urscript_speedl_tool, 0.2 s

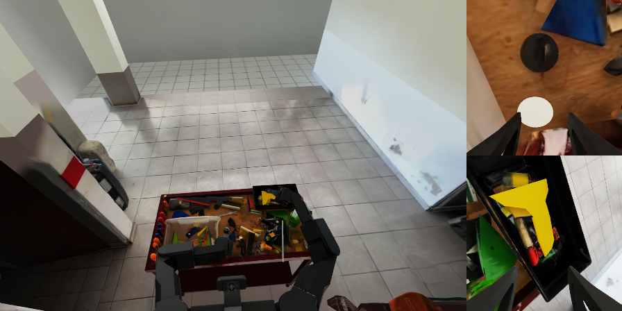R 270 1078 682, -2 85 53, 35 -49 80, 52. L -75 1237 403, 2 100 6, 99 -1 -13, 49. Camera 1264, -2 72 70, 100 2 0

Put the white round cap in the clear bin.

speedl(in_tool([0.000, 0.000, 0.000, 0.00, 0.00, 0.00]), a=5) # right
rq_move(121) # right
speedl(in_tool([0.004, 0.002, 0.027, 0.01, 0.01, 0.00]), a=5) # left
rq_move(127) # left
